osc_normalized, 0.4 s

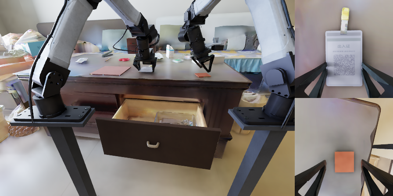R 377 -231 43, 4 -42 -91, -99 -11 1, 85. L 449 68 14, 40 -5 -91, -13 -99 -1, 78. Camera -315 8 225, 89 7 -46, 6 -100 -3

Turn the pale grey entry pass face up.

[-0.013, -0.003, -0.002, -0.012, 0.008, -0.001, -0.70, 0.000, 0.000, 0.000, 0.000, 0.000, 0.000, -0.50]
